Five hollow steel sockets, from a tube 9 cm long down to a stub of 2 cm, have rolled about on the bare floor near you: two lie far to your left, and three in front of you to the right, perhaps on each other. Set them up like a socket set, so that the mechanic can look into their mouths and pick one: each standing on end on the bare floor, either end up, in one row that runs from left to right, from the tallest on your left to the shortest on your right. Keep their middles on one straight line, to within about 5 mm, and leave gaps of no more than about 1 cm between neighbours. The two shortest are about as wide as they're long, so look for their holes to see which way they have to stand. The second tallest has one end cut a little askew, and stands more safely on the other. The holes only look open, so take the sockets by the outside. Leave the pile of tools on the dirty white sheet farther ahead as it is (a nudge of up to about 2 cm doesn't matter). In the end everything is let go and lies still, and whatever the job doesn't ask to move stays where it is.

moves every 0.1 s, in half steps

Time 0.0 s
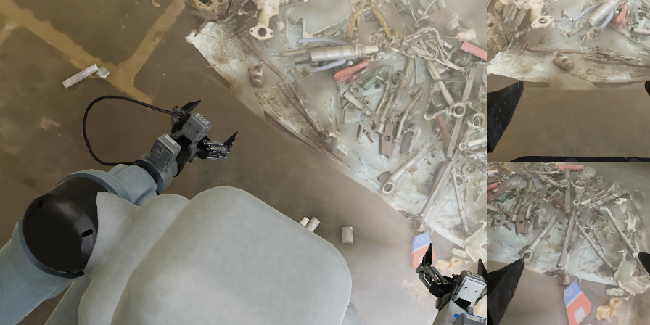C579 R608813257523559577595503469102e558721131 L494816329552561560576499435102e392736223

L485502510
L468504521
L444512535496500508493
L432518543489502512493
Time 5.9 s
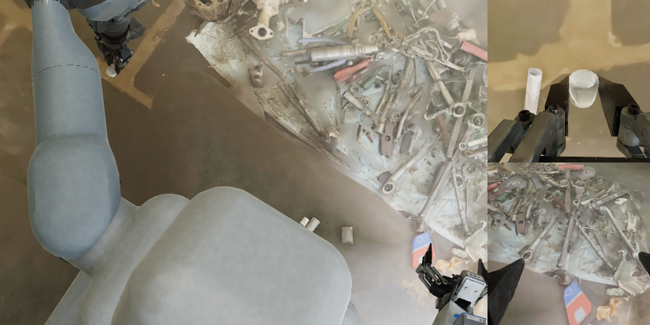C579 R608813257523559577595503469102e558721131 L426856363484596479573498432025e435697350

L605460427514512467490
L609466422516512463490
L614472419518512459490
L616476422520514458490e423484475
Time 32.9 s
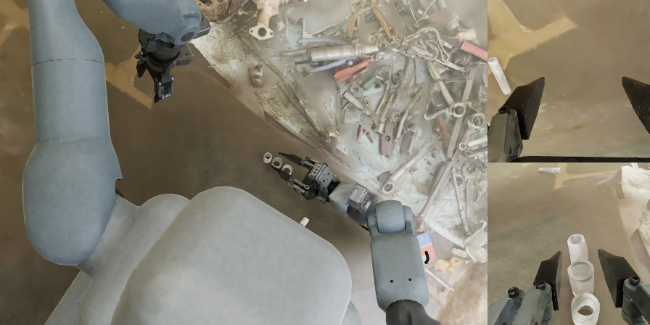C579 R524855310421536549556511582035e574767206 L447834344469593479554499416069e443675351

R534442468456530491507
R529444471447536490507
R520444469443538490509
R520450472440538490505
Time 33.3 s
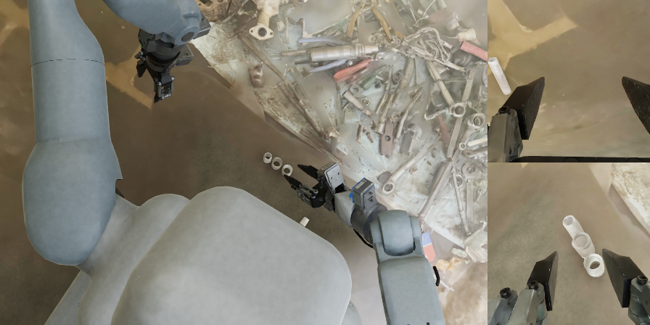C579 R532847302439564547577535553044e581761186 L447834344469593479554499416069e443675351

R520458469440538490506
R523464470441540487500
R524474467439540488506
R546500436419544480500e713354670
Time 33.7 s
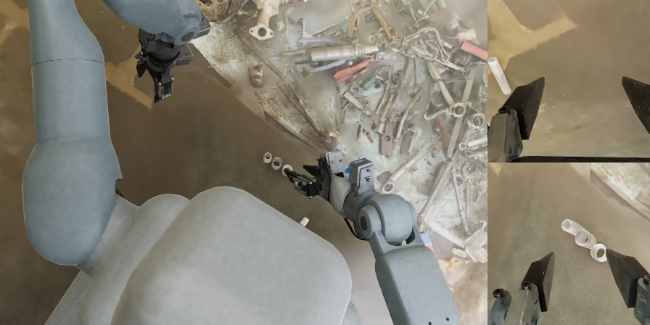C579 R531838302449576540586545523050e591755190 L447834344469593479554499416069e443675351

R559526398397552475505e668364686
R572540370382558471500e615396678
R578554351370560467500e571426674
R577560342362562467500e536450676
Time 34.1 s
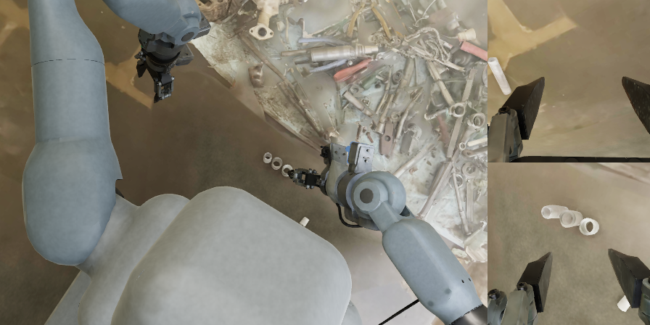C579 R534840297460589521589543484054e605746210 L447834344469593479554499416069e443675351

R563566347361560468500e504470678
R553566356365558471500e476488675
R538560385391544477500e464498644
R527554419420532481500e459506607
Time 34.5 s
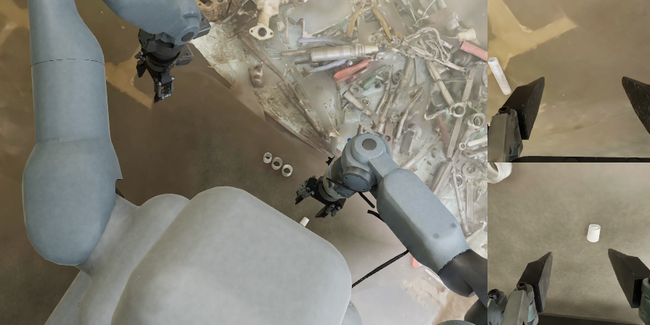C579 R537848281469592477582514445054e603745230 L447834344469593479554499416069e443675351

R522540468465516487500e473504557
R514526493492504496500
R506510501
R501502504
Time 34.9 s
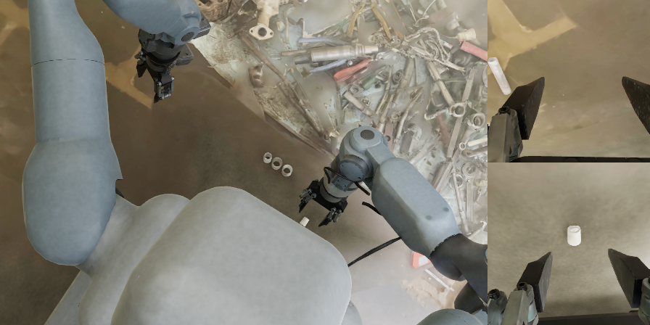C579 R539854276471589464579501438054e600746236 L447834344469593479554499416069e443675351

R499500506
R501500504
R501500504
R501500504
R501500504
R501500504
R501498504
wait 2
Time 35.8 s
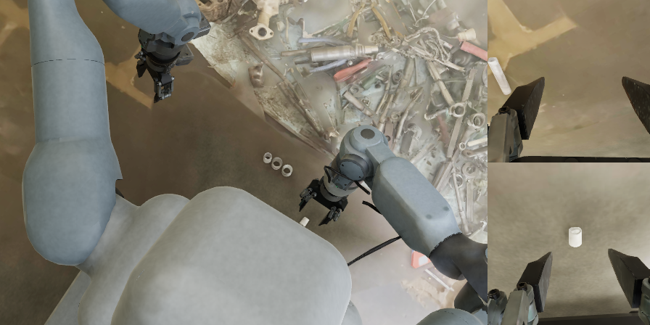C579 R539854277471589465579501438054e599746237 L447834344469593479554499416069e443675351

hold
hold
R494514499500502500479
R492526496500504500479
R492530491499504498485
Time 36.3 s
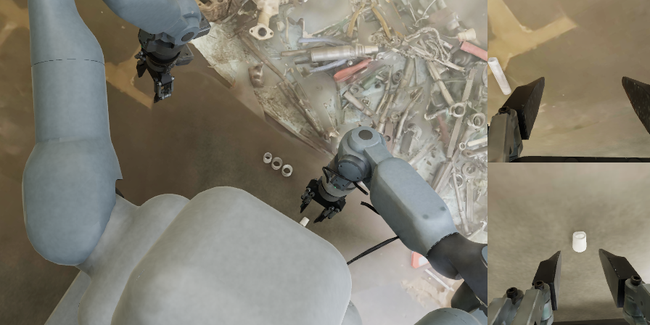C579 R538857277471589466578501437035e598747237 L447834344469593479554499416069e443675351

R496526491
R496520493
R497518492500502500500
R497516492
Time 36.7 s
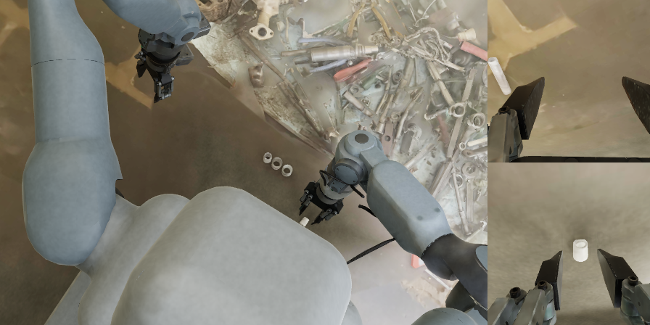C579 R538860277471589466577501436034e597748237 L447834344469593479554499416069e443675351

R496516493
R497514495
R497512495
R499508496498502501467
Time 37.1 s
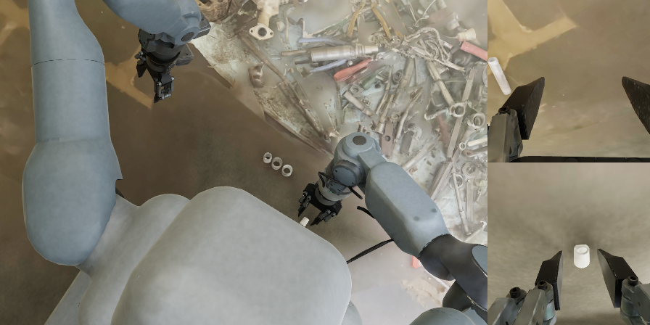C579 R537862276471589466577501436034e596749237 L447834344469593479554499416069e443675351

R499504496498500501467
R499502496500500500478
R498502497500500500487
R498500497500500500487
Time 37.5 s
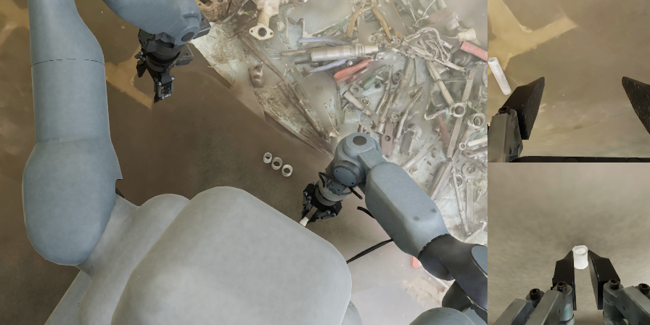C579 R537863276471589466577501436014e596749237 L447834344469593479554499416069e443675351

R498500497500500500487
hold
R501502497
R501502497
R501502497
R501502497
R501502497
R499502496
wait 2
R500484500503498501490
R501466502507496500490
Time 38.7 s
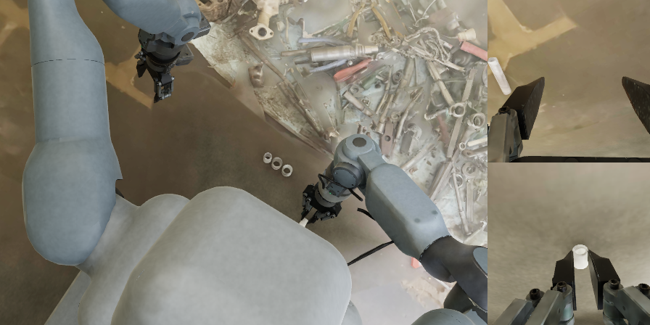C579 R537862275471589466577501436014e596749236 L447834344469593479554499416069e443675351

R501456516530480502490
R499452527551466504490
R490454524559460506490
R484460523559458506490
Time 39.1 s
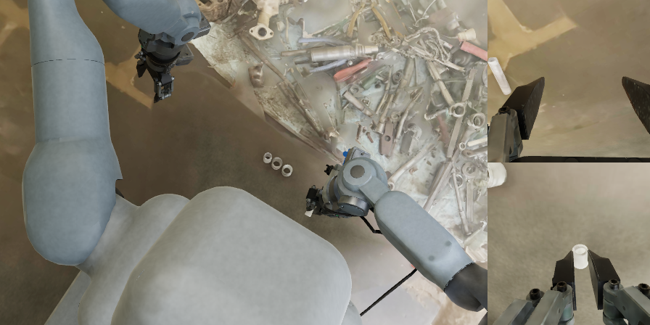C579 R540855280475596491588518456014e606743225 L447834344469593479554499416069e443675351

R481470522559460506490e543456449
R484478523559460506490e539456457
R491484523558458504490
R492490524558458504490
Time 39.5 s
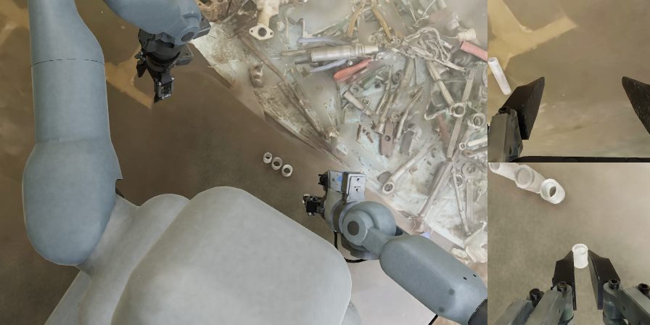C579 R538851288468590530594533502014e614735214 L447834344469593479554499416069e443675351

R493498526558460504490
R497506524557462503490
R503516522556462501490
R504522524556462501490
